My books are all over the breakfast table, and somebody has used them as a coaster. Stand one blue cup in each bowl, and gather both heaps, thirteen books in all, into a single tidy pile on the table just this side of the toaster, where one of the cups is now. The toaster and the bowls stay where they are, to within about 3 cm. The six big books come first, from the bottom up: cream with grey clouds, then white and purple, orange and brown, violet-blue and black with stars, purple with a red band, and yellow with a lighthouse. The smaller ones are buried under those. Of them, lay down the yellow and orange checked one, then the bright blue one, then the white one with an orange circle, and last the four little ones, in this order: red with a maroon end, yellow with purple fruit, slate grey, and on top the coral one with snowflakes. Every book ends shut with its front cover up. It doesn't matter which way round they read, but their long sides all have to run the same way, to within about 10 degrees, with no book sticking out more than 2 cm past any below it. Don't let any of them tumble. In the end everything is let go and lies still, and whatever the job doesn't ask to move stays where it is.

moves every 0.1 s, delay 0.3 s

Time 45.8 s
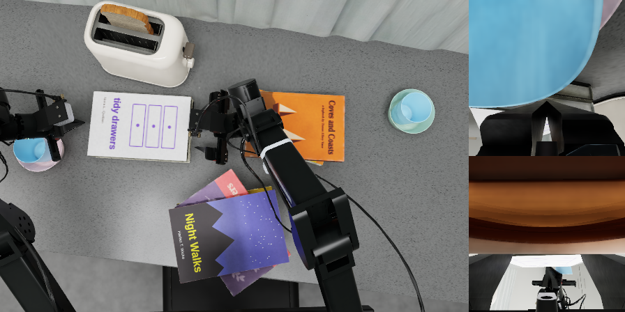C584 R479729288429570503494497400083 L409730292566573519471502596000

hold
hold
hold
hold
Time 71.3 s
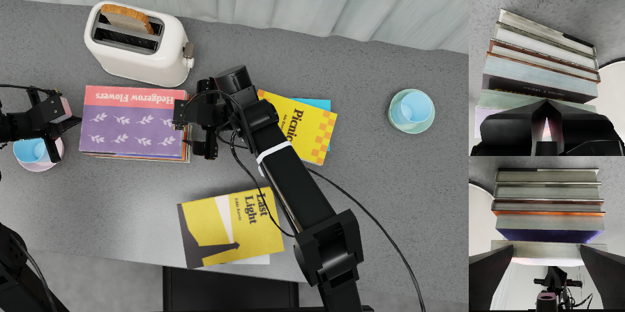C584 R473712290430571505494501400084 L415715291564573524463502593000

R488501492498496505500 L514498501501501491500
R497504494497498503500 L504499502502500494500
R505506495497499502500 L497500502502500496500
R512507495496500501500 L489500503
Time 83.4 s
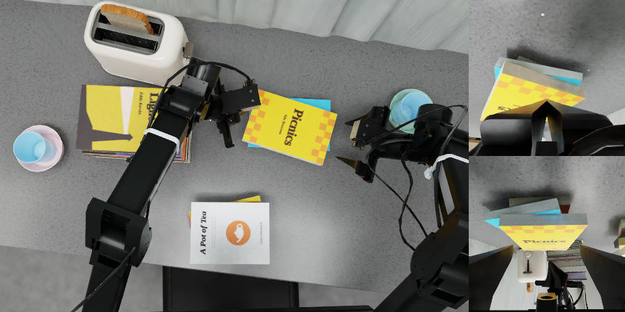C584 R564720281431570520469496405084 L507722298559581508481504598000

R499498499 L500497506503499500500
R499498498 L500498505
R499498498 L500498505
R499498499 L500498505
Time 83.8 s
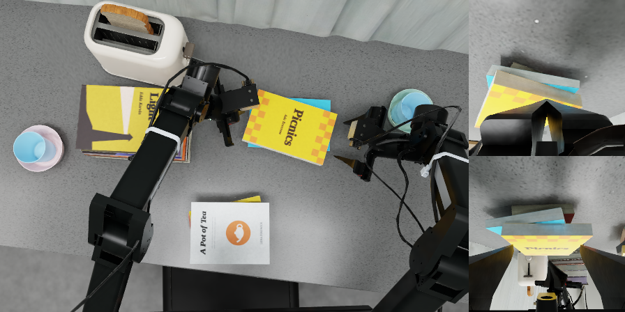C584 R565722281431570520469497405084 L507724298559580509481504598000

R499498499 L500498503
L500498502
hold
hold
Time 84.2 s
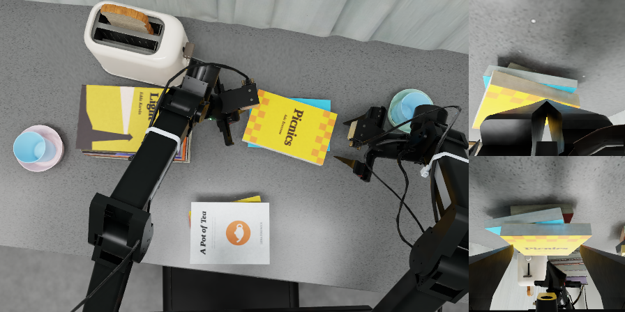C584 R564722281431570520469496405084 L507724299559580510480502598000

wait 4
R499509500 L501509498500503500500
R497518500 L501518496500506500500
R494523501 L505523494500507500500
R491522501 L508524491499506499500
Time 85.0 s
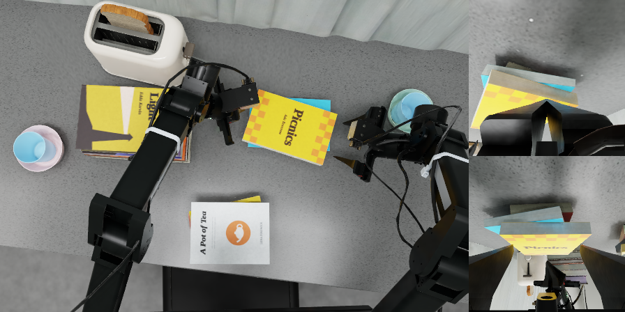C584 R564722281431570520469496405084 L507724299558580511480501598000

R490513502500499501500 L513513491499505498500
R490505503500499502500 L516504491499504496500
R489500503501499503500 L517500490498504495500
R487497504502499504500 L517498489498505494500
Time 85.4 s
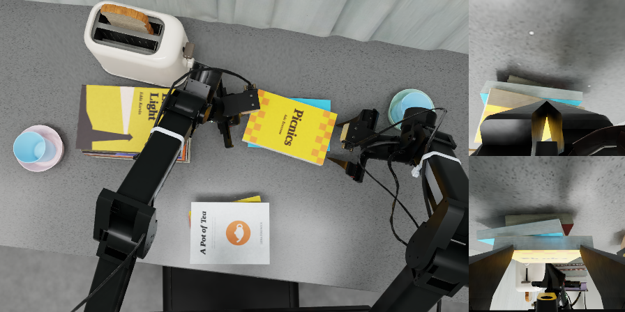C584 R561728281431569519470496405084 L509730297558581507486501599000

R482493504503498507500 L526494484497507492500
R476490505503497509500 L534490478496509489500
R472485505504496511500 L540484475496511486500
R467481506505496514500 L547478471496513484500
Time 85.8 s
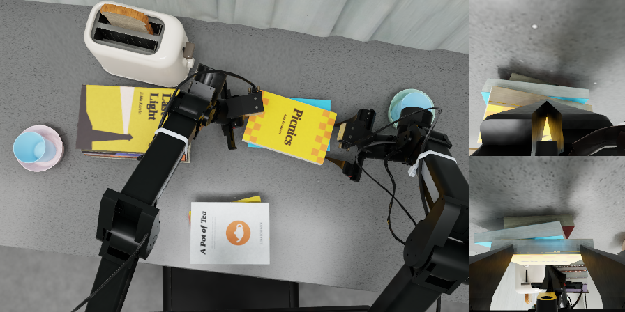C584 R561729281431569519469496405084 L510730297559581507487501599000

R467464503504496514500 L546461468496513484500
R467447500504496514500 L545445465495513484500
R468434498504496514500 L545430463496513484500
R469432497504497514500 L545428462495513484500
R468433496503496514500 L543429461495513484500
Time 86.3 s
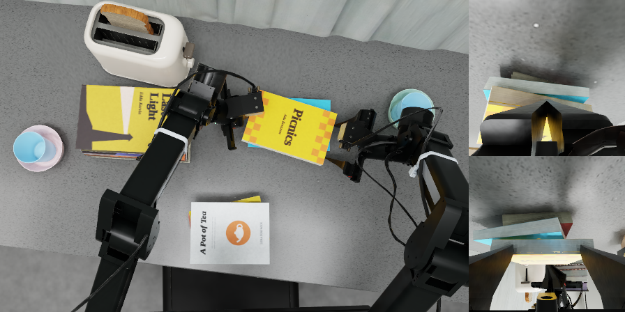C584 R560723280431569519469495405084 L510725296559581507487501599000

R467432497504496514500 L541428461495512483500
R451438502505495514500 L525434465496511482500
R436445506505493513500 L508441469497510481500
R418460510505491513500 L490458473496509480500
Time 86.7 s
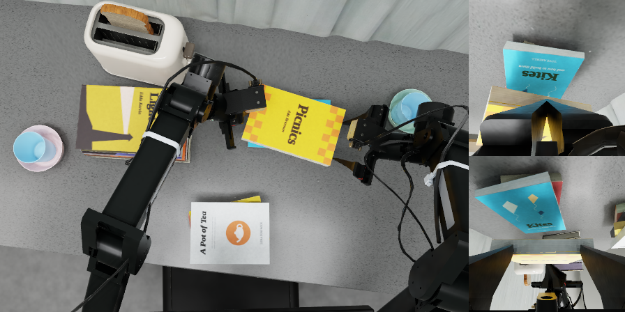C584 R559704278431569519469495405084 L509706294559581508486500599000

R411470511505490513500 L483469476495509479500
R409477510505490513500 L482474478495509477500
R410478509504489513500 L482474479496508476500
R410477508505489512500 L483472480497507475500
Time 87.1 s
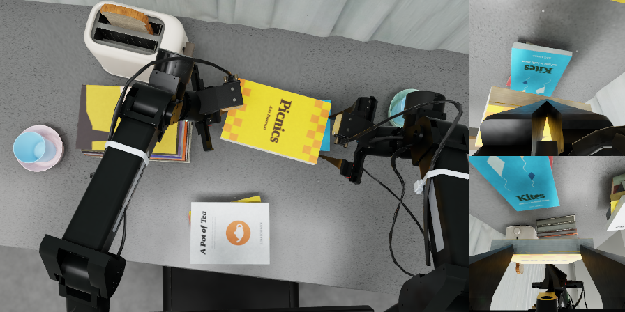C584 R542694279430569516474496403084 L491697293557581512481499598000

R411477507505488512500 L483471483498507475500
R410478506505488511500 L483471485498506475500
R409479505504488511500 L482471486499505474500
R409479503504488510500 L482471488500504474500
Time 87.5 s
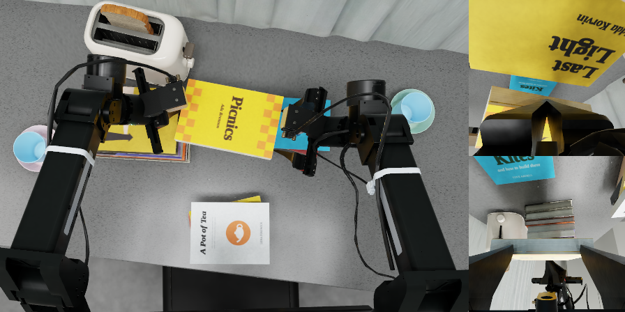C584 R518692282428569512481497402084 L466696292559579516474500597000

R409480502504487511500 L482470490500504474500
R409480501503487510500 L483469493501503474500
R409482499503488510500 L483471496501502474500
R414489496503488510500 L488480497501502475500
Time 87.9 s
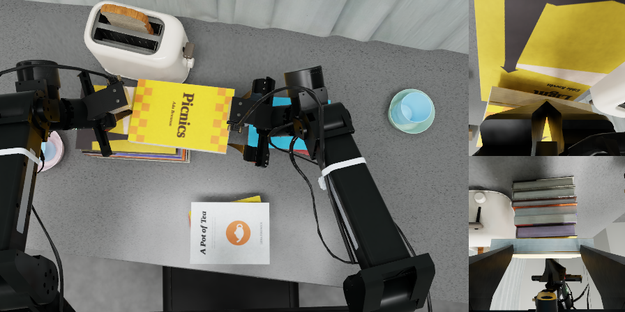C584 R494690285427568507488498401084 L441695292560577520468500595000

R419495496503488510500 L493487500502501475500
R443506494502490509500 L513497500502502477500
R463512491502492508500 L530503499501503478500
R479509493502494506500 L536499501502504482500
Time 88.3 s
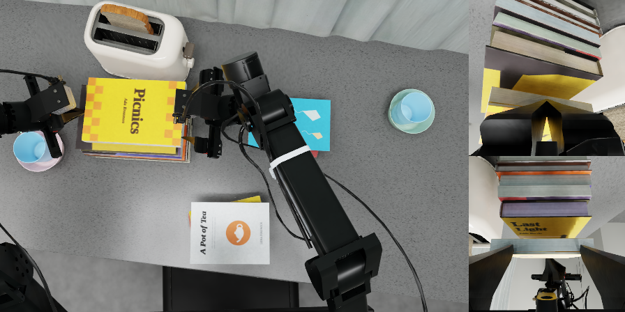C584 R471691289427568503495499400084 L419696292561575524463500593000

R484506494501495505500 L530495502502503485500
R492503497502497503500 L517498501501502491500
R500509498500499500500 L507501501500502494500
R509511499499500499500 L498501501500501496500
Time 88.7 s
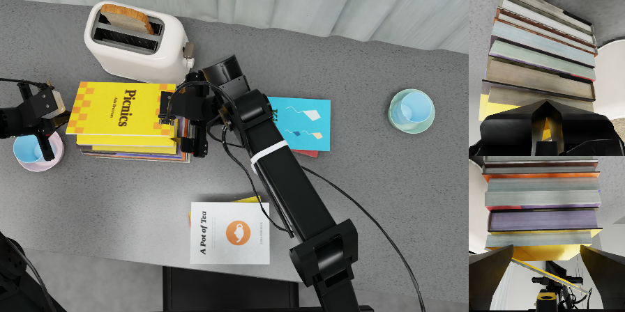C584 R469698289427569502495497400084 L418701291565571525462501593000

R517512500499501497500 L488502500500500499500
R518506501499501496500 L486495499
R516499504501502496500 L489490499
R507494505 L495493497
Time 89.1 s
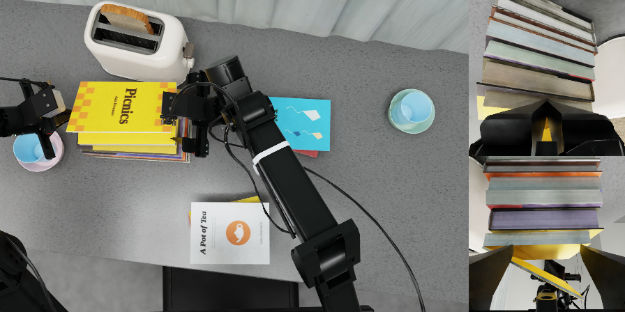C584 R470698288426567501496496400084 L417701292567570526464501593000

R503495505 L501499497
R502500504 L501504496
R501501504 L501503497
R501501504 L501503497
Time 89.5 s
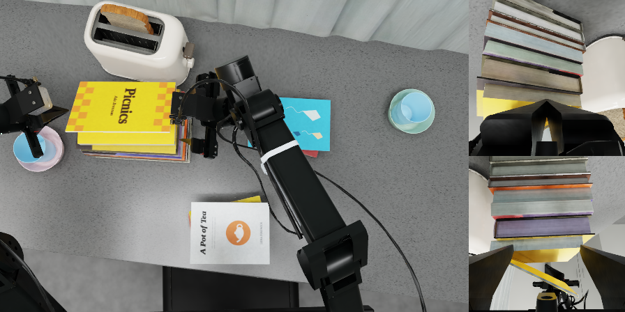C584 R474698288428570501494495400084 L413698293566570527463500593000

R501501505 L501503497
R501500504 L501502498
R500500503
hold
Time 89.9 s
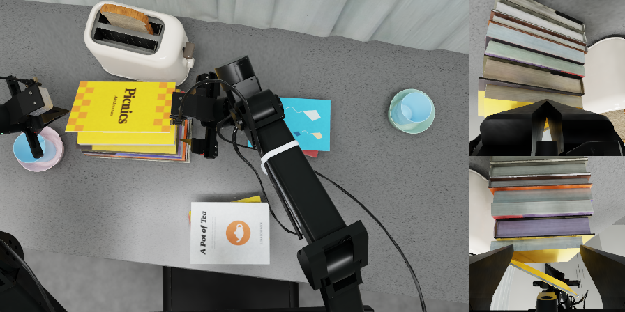C584 R474698288429570501494496400084 L414698292566570526463501593000

hold
hold
hold
hold
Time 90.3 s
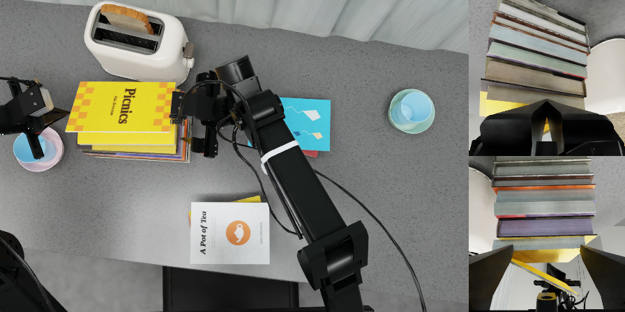C584 R474698289429570502494497400084 L414699292567570525463501593000

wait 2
L500489500
L499479500
L500463499
L500455498
L520466496
L538482495
L541501494
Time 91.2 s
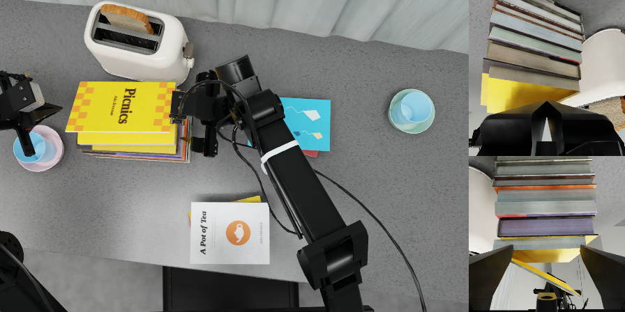C584 R474698289429570502494497400084 L413686293566570527463499593000

L532510492
L513521491502498501500
L501524492503498501500
L498522496503499501500
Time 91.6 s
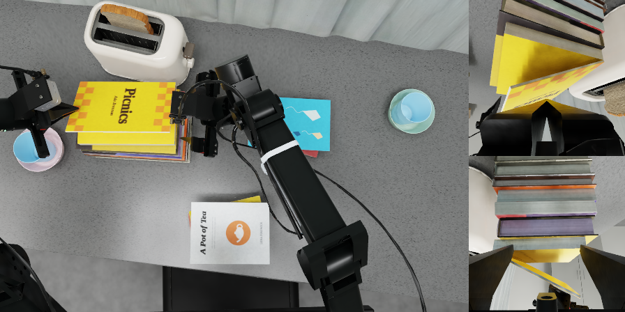C584 R474698289429570502494497400084 L427685289568570523465504593000

L498518499
L499514501
L499514500
L499508501
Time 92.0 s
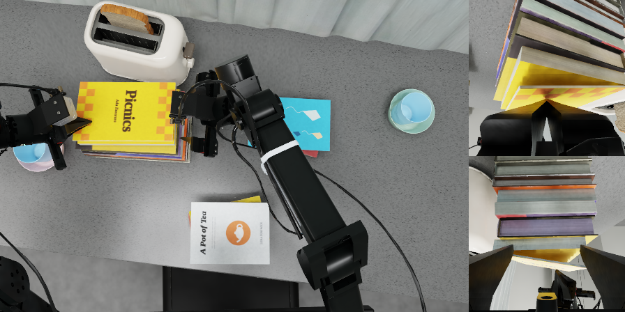C584 R474698289429570502494497400084 L428695286568569525463503593000

L500503501
L500495500
L500487500
L504478500
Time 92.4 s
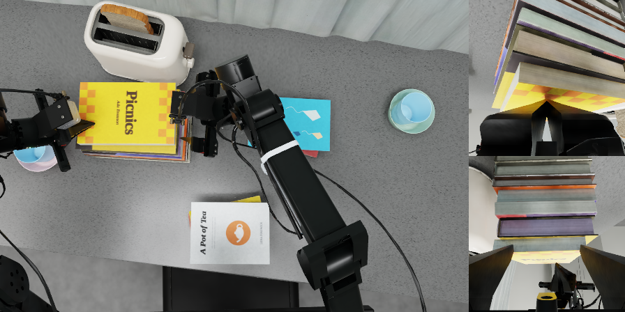C584 R474698289429570502494497400084 L428697286568568526463502593000

L509473500
L508482499
L503493499
L499499499
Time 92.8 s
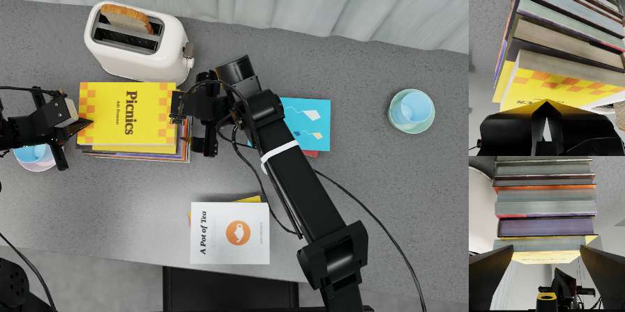C584 R474698289429570502494497400084 L429691286568568526463501593000

L498499500
L498499500
L498499500
hold
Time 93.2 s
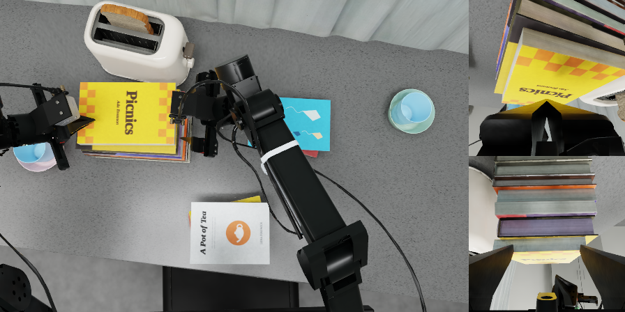C584 R474698289429570502494497400084 L430689286568568526463501593000

hold
hold
hold
hold
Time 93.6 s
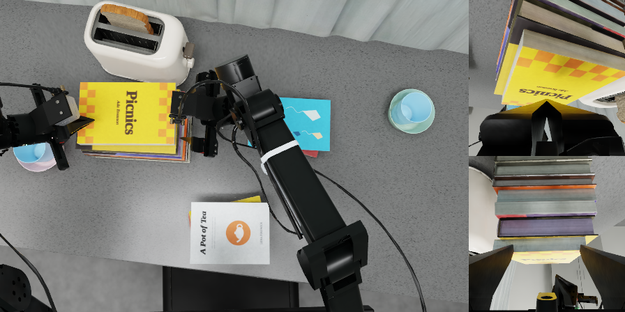C584 R474698289429570502494497400084 L430689286567569526463501593000

hold
R511500500499500499500 L509494501500499501500
R522500500 L518488502
R543500500499499498500 L536478504499500502500
R557498500500499498500 L548472504498500503500
R569499499500499498500 L558477505498500504500
R573503498500498497500 L561485506498499504500
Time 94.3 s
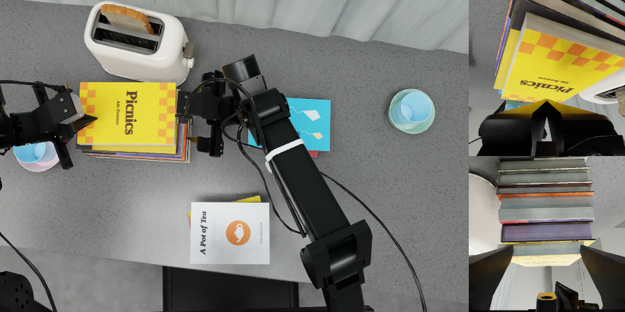C584 R482699289430572502494496400084 L436685287566571526462501593000

R574510496499498497500 L561508507497498505500
R573515495499498498500 L560525508498498505500
R571518495499497498500 L560536508498498505500
R570520495499497498500 L560541510498498505500
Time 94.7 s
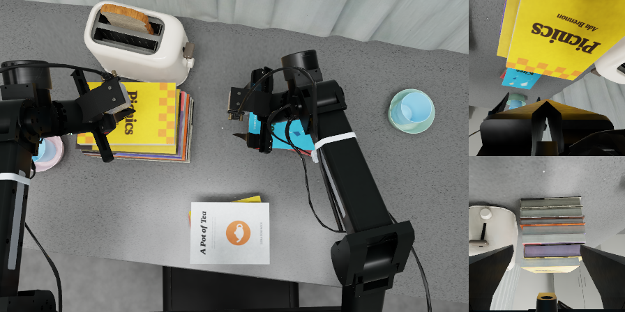C584 R510701291434575503493497400084 L459679289562575523464501593000

R569522494498497498500 L559545509498498505500
R570522495499498497500 L559546509499498504500
R562528495499498497500 L552553510500498504500
R554533495498498497500 L546560510500498503500
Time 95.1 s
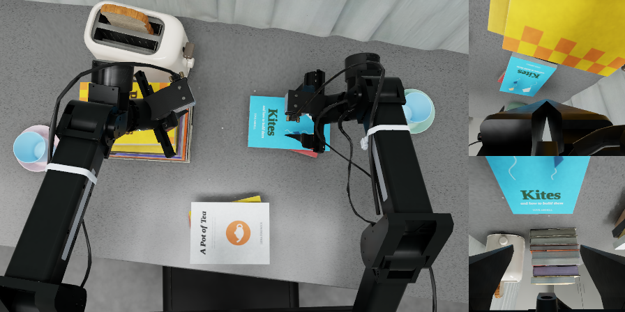C584 R538708292436577502493497400084 L483693291557580520464502593000

R540534495498498498500 L535563508500498503500
R531532495 L528560507
R521523496 L520545507
R515517496 L515533506
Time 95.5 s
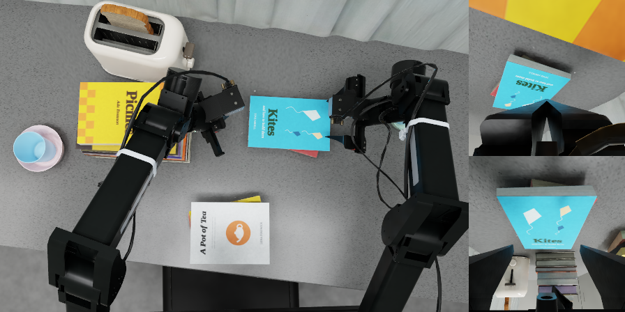C584 R560721292439579502494497400084 L501715292552583518463503593000

R506507496 L508516505
R500501496 L504507504
R498498496 L502502503
R498499496 L502503502
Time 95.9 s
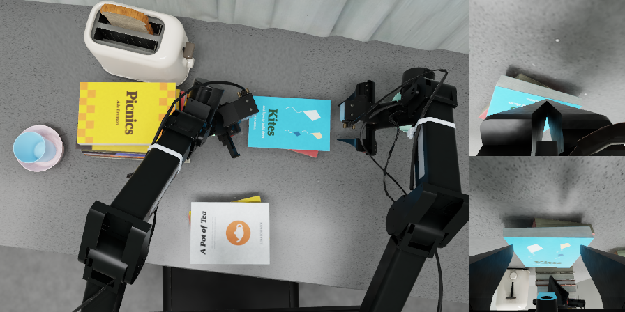C584 R567728292440580502495498400084 L506729293551584519462502592000

R498499496 L501504502
R498499496 L501504502
R498499497 L501503501
R499499498
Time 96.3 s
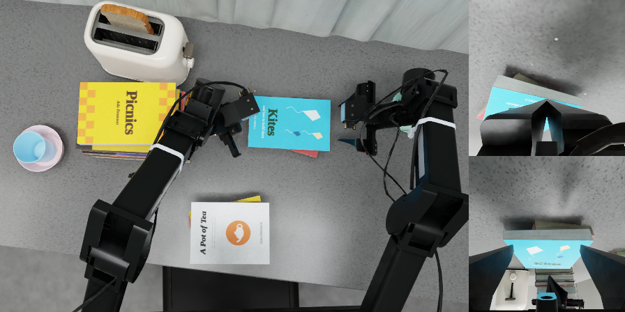C584 R567728292440580501495498400084 L506728294552583520462502592000

hold
hold
hold
hold
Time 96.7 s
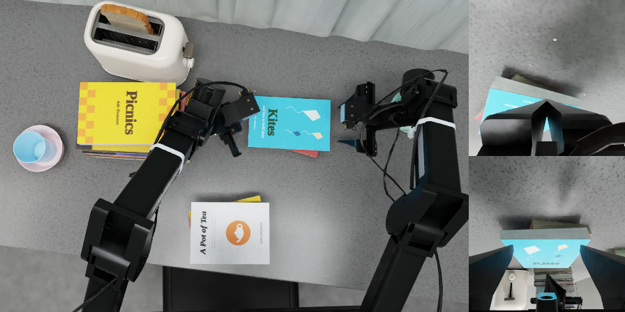C584 R566728291439579500495496400084 L506729294552583520462501592000

hold
R499506501 L502506499500506500500
R498513502501500503500 L503512499500512499500
R496520502501501504500 L504518498499515498500
R494522502501501505500 L504520498499515497500
R492514503501501504500 L508513497499510497500
R488508502500501503500 L512505495499505497500
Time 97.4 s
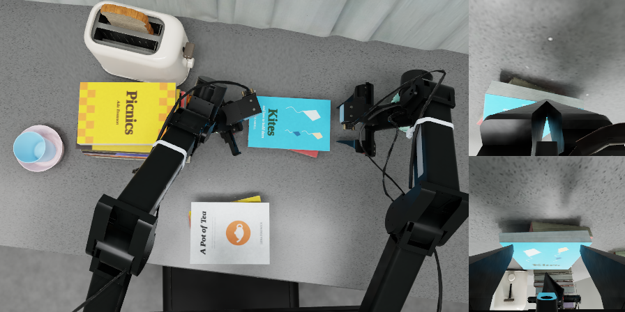C584 R566732291438578500495496400084 L508733295554583516471500596000

R485501501500500503500 L516497494500504496500
R484498501500500504500 L518494494500504495500
R480493502500500507500 L523489492500505492500
R473490502500499510500 L532484488500508489500
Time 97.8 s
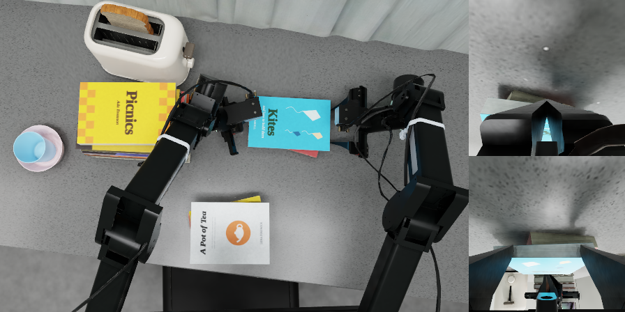C584 R563736291436576500495496400084 L510737295556582512479500598000

R466486502500498512500 L539478486500510486500
R460483502500498514500 L546472483501512484500
R460467499500499515500 L545456479500512484500
R460450496500499515500 L545441476500512484500
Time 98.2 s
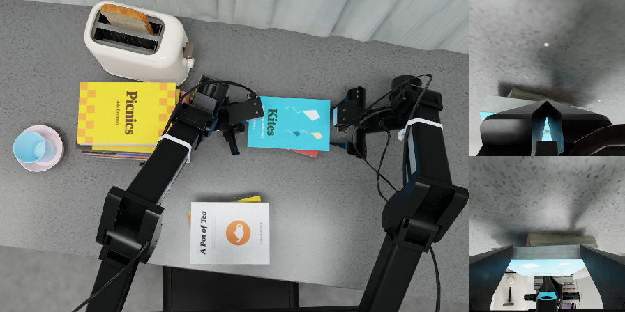C584 R563736291436577501494496400084 L510737296556582512479500598000

R461435496500498515500 L544426474500512484500
R462431495500498515500 L544422472500512484500
R462433491499498516500 L544424469499512484500
R463434491499499515500 L544425468499512484500
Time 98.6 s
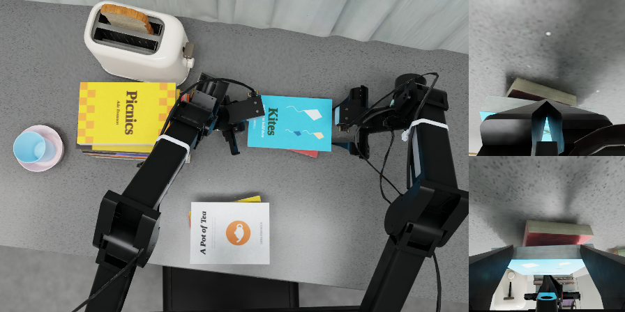C584 R563725291436577501494497400084 L510727295556582513479500598000

R457432493500499516500 L537425469499512483500
R450431496501499516500 L530424471500511482500
R431440499501498518500 L510434475500510481500
R413450502502498519500 L492444479499509480500
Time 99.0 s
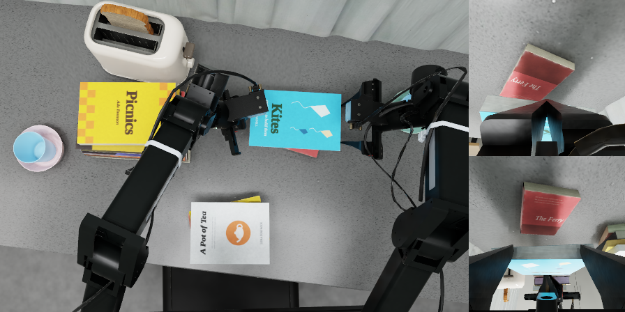C584 R562707288436577501494496400084 L510708292556582513479500598000

R400459503501498521500 L479457482498508479500
R397463504502497522500 L476462483499507478500
R398463503502497523500 L476463484500507477500
R399463502502496523500 L477462486500507476500
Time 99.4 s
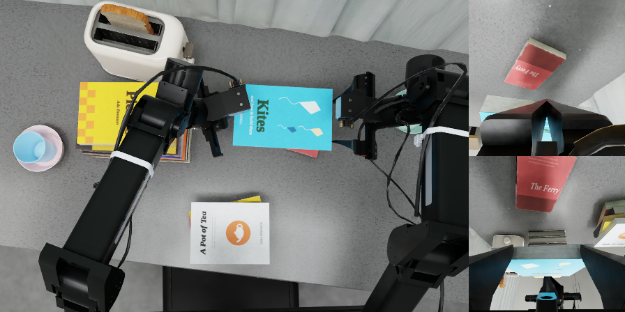C584 R547695287436577501495497400084 L494695291557580516474499597000

R400461500502496523500 L477462486500507476500
R400461497502495522500 L477463485500506476500
R401461496502494522500 L477463486500506476500
R402461495502493521500 L477463487500505476500
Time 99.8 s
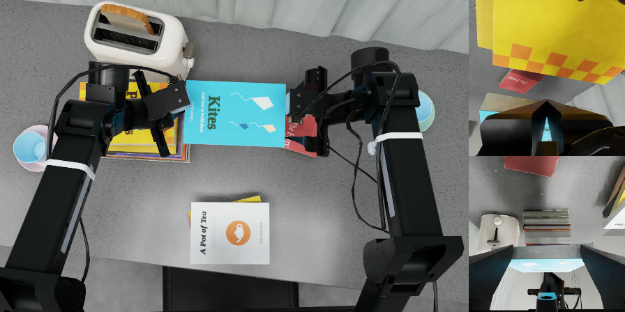C584 R522690288432573501496497400084 L469691291560577522466499594000

R403460494502493521500 L477462489501504476500
R403462493501492520500 L477464491501503476500
R404465492501492519500 L477466493501503476500
R405467491502491519500 L477467495502502476500
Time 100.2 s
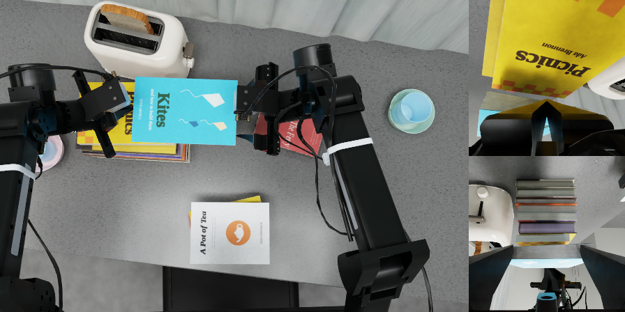C584 R497685289428569502497499400084 L444686292562573528459499591000

R420485492503491517500 L492486497503503478500
R436504492503491516500 L507505499503503479500
R457517492502492513500 L527517500502505480500
R466519491503492512500 L535517500502506480500
